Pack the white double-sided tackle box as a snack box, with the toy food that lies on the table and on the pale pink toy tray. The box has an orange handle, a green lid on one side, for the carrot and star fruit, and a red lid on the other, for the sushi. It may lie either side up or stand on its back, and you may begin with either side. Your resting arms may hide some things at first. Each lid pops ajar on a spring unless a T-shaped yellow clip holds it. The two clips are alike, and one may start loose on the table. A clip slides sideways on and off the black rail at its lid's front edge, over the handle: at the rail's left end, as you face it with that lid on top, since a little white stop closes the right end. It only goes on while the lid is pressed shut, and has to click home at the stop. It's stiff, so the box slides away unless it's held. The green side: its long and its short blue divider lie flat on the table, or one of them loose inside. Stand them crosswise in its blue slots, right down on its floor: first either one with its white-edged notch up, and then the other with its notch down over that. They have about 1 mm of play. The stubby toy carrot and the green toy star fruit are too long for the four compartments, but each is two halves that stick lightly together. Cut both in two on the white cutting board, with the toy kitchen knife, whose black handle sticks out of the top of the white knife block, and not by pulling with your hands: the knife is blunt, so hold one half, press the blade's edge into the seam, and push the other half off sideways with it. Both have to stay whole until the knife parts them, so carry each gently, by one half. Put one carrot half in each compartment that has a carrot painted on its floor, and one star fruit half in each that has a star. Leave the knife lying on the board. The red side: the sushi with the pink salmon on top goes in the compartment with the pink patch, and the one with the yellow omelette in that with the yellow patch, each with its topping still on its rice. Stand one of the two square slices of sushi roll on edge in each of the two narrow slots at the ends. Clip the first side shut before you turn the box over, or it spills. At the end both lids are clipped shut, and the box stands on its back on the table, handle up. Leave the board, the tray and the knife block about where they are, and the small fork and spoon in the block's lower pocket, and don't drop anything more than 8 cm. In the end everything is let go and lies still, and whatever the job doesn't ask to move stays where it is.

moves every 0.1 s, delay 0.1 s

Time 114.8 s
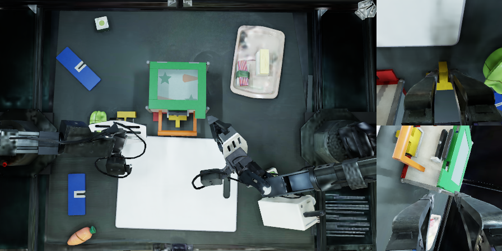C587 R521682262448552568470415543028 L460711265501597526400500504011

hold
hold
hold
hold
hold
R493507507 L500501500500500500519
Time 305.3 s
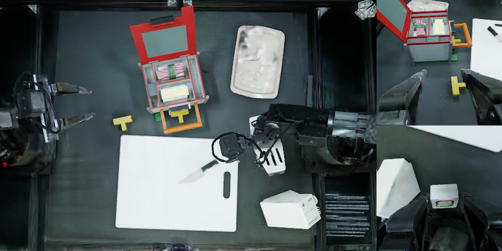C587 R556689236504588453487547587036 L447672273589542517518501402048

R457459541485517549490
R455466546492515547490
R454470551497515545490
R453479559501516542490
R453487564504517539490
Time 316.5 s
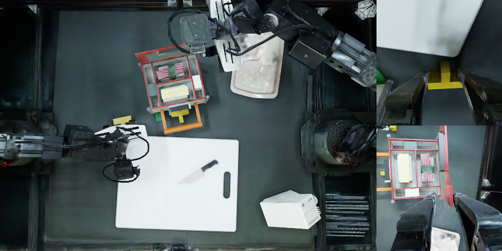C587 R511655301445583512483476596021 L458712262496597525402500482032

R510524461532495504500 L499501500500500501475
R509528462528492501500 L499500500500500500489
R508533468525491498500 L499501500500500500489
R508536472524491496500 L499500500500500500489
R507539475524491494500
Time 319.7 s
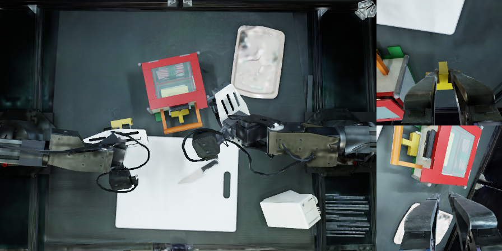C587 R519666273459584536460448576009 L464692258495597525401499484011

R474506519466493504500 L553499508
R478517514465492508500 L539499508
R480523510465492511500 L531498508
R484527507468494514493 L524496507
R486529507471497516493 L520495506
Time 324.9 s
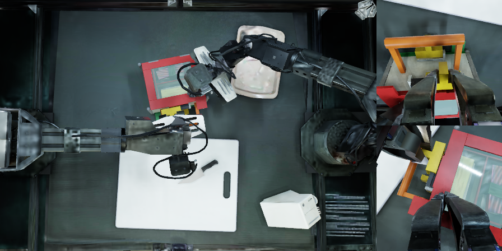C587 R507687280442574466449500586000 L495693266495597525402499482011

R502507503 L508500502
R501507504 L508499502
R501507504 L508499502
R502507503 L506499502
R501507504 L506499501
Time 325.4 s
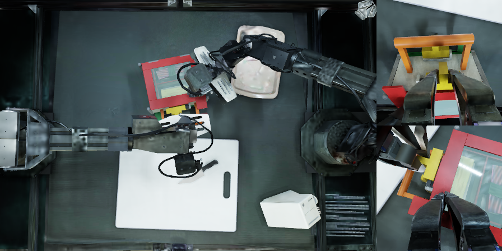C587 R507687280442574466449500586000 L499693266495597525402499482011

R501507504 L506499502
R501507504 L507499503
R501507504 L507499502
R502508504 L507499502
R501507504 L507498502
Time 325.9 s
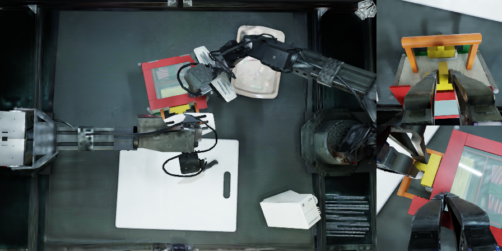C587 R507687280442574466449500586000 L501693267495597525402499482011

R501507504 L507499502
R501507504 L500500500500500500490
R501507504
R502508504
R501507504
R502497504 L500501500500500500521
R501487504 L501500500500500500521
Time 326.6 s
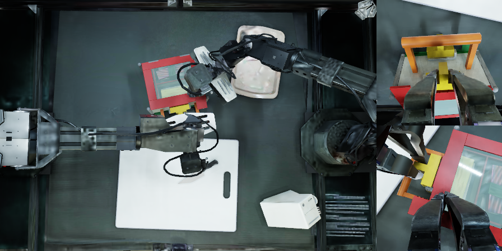C587 R507687280442574466449500586000 L501693267493597525402498482013

R503480504501500499514 L500501500500500500516
R502470504501500501505
R511467501501500502500
R522468497501499502500
R542475491500499502513 L501485496
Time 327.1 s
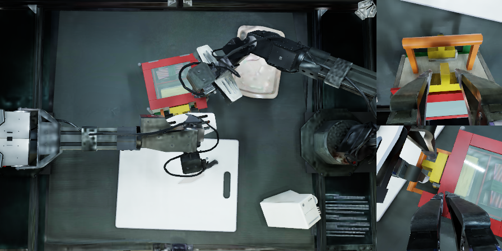C587 R511682278446576464447503585001 L501693267493597525402498482031

R558482486499500501514 L502471492
R566484483499501502518 L502464478506493497500
R567486481500502502510 L502463464511486493500
R561490483501503503512 L503466444516478485500
R553492484502503504508 L503469434519472479500
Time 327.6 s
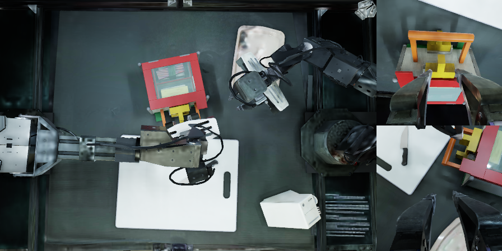C587 R537675270447576463447504585024 L501684260493595532406504467031

R531495491502503504505 L504477439521469474500
R512497497500502503500 L505487446521467473500
R500498501 L505509477522463474500
R498498502 L504524505524459476500
R498498502 L503535528526458476500
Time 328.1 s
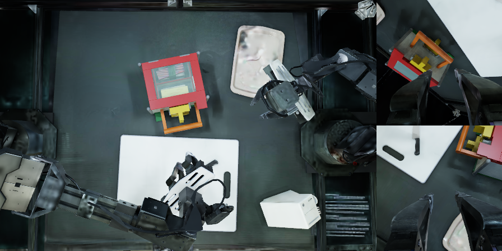C587 R548673267444576466448501586029 L502680239502581559445550433031

R498498503 L502540537527459476500
R498499502 L501536537526465477500
R498499502 L501531534524471478500
R498499501 L502516521515484486500
L501505509507494494500
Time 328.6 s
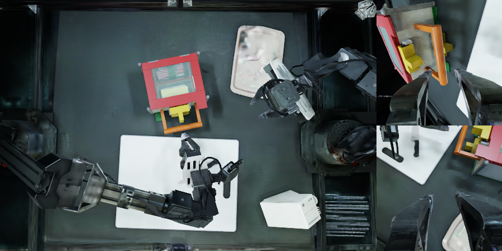C587 R548673267443575466449500586029 L503697252486558581504582442031

L502496502503498497500
L501496499502499498500
L501496499502499498500
L501496500
L500497500
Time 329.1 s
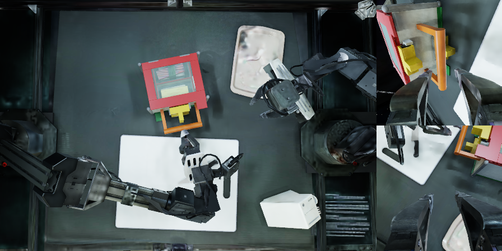C587 R548673267443574466449501586029 L503698254485555582508583445031

L500498499
hold
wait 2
L498508509
L496514521
L495517526
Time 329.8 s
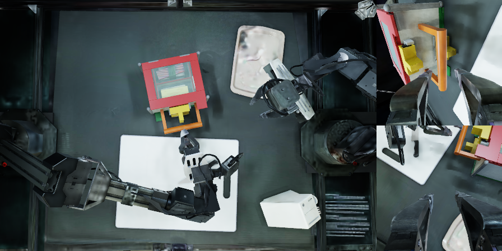C587 R548673267443574466449501586029 L503701255485554583509584447031

L495512529
L496506521499499500488
L497500513500500500488
L499495504500500499493
L499495502
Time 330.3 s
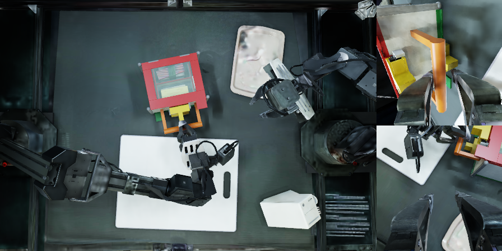C587 R548673267443574466449500586029 L501705263485554583508584447020

L499495502
L499496501
L499497501
L499498501
L498483506495500499500
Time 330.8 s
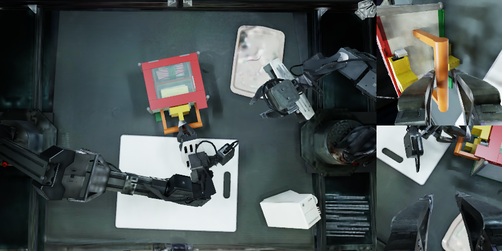C587 R548673267443574466449500586029 L501704263485554583509584447020

L498469511490500498500
L497457519487500498500
L496453525487500497500
L495455531487499497500
L494458535486499498500
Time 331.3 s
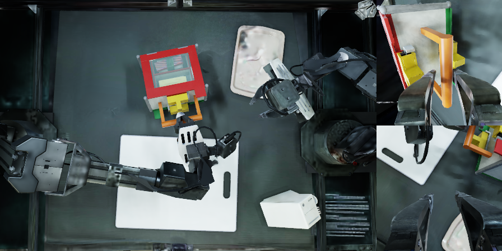C587 R548673267443574466449500586029 L500688268488569572511573432020

L493463540486499498500
L492466543486499497500
L492471546486499497500
L492474548486499497500
L494480546487499497500
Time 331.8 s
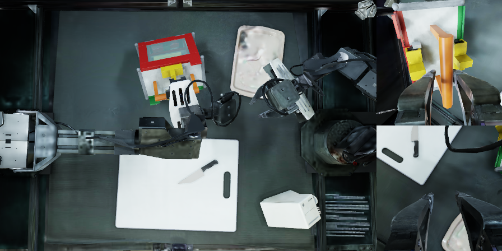C587 R548673267443574466449500586029 L497675284489581557513558420020

L495483544488499496500
L497488538489500496500
L498492534490500496500
L499494529491501497500
L500496526492501497500
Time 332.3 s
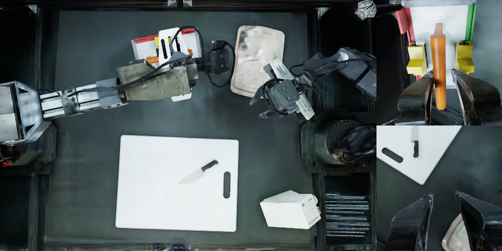C587 R548673267443574466449500586029 L493669302491590542516543411020

L501499523493501498500
L501503520493501498500
L501507518493502499500
L502510518494502500500
L503509517494502499500
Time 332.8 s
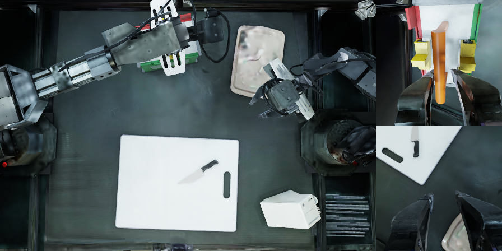C587 R548673267443574466449500586029 L491667312494594534518534408020

L503510517494502499500
L503510516494502499500
L503510516494502500500
L504509509495502500500
L505507503497501500500
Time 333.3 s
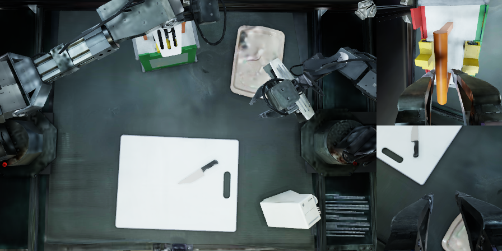C587 R548673267443574466449500586030 L489668320496596527518527406020

L505507501
L505507501
L505507501
L504508501
L503506501
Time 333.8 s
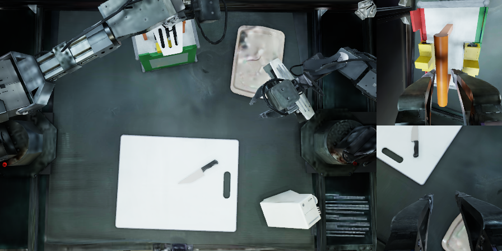C587 R548673267443574466449500586030 L490669320496597526518526405020

L502502501
L501502501
hold
hold
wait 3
L500500500500501500513
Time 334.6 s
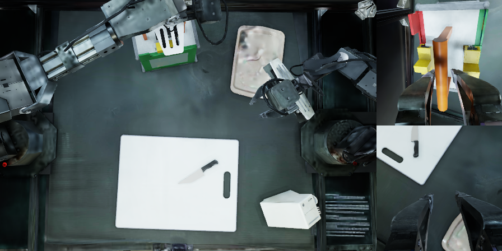C587 R548673267443574466449500586030 L491670320496597525517525405020

L500499500500500500513
L500500500500500500508
hold
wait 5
L500487497
L501477493
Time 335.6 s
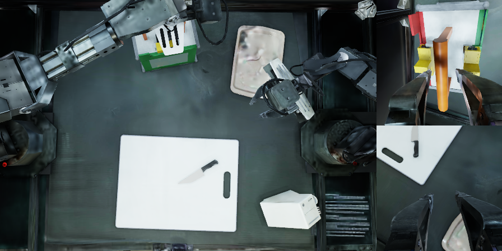C587 R548673267443574466449500586030 L491669320496597525517526405032

L495471488
L490470483500501501500
L471473473500501501500
L455474466
L449479465
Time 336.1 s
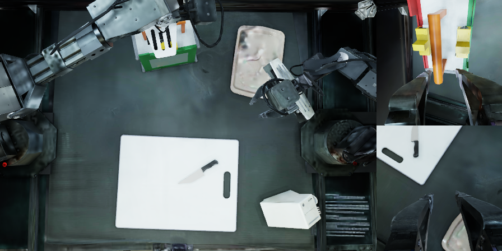C587 R548673267443574466449500586030 L482658313494597524516525405032

L451486469501500498500
L470493480
L487498490
L497502495
L499502497
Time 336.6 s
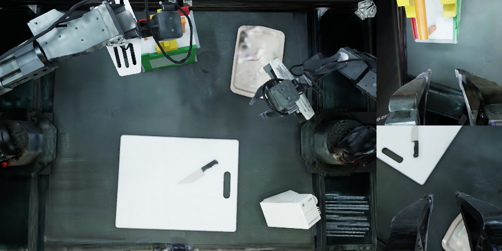C587 R548673267443574466449500586030 L470655306496597525517525405032

L499501497
L499499498
hold
hold
hold
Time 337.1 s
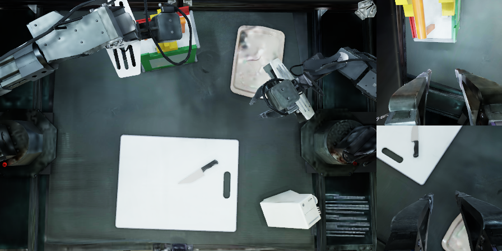C587 R548673267443574466449500586030 L470655305496597525517526405032

hold
hold
hold
hold
hold
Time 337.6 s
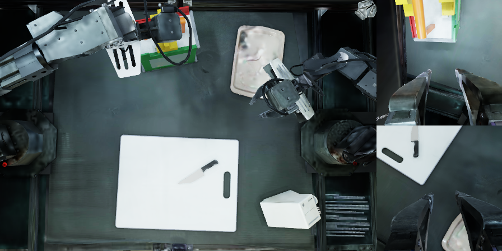C587 R548673267443574466449500586030 L470655305496597525517526405032

hold
hold
hold
hold
hold
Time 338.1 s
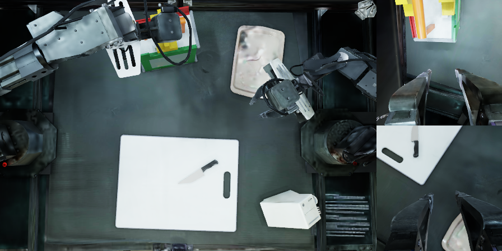C587 R548673267443574466449500586030 L470655305496597525517526405032

done
